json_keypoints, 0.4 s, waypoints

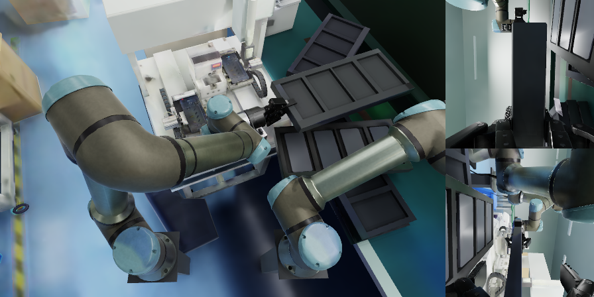R 393 -641 230, -5 100 0, 0 0 100, 88. L 463 -232 217, 36 -93 0, 0 0 -100, 35. Camera -80 18 958, 46 -1 -89, -2 -100 0
{"right": {"points": [398.6, -761.2, 230.3, 392.7, -641.6, 176.0, 392.8, -641.1, 283.6]}, "left": {"points": [419.2, -120.7, 217.2, 462.9, -232.4, 189.4, 462.9, -232.6, 244.1]}}

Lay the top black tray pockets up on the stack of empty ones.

{"right": {"points": [398.4, -761.3, 230.3, 392.5, -641.6, 176.1, 392.7, -641.3, 283.7]}, "left": {"points": [514.3, -246.2, 191.1, 602.3, -327.8, 181.2, 602.3, -327.8, 201.2]}}
